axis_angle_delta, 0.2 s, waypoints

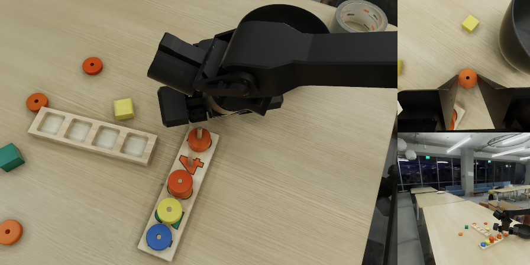R 459 -192 23, 12 -43 -89, -96 -27 0, 33. Camera 456 129 549, 4 -44 -89, -100 -9 -1

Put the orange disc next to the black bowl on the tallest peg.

position: 0.1 0.1 1.7; rotation: -0.31 -0.74 0.59 0.1; gripper: 2.7
